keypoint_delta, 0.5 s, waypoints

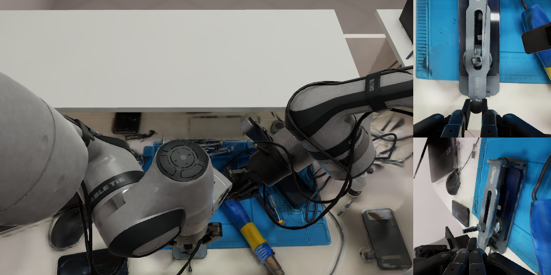R 20 727 422, -77 58 -26, 56 82 15, 0. L -38 758 336, -2 99 11, 100 1 5, 19. Camera 838, 0 77 64, 100 0 0

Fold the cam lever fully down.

R460519488498497498503505499 L502504499481499501519500503
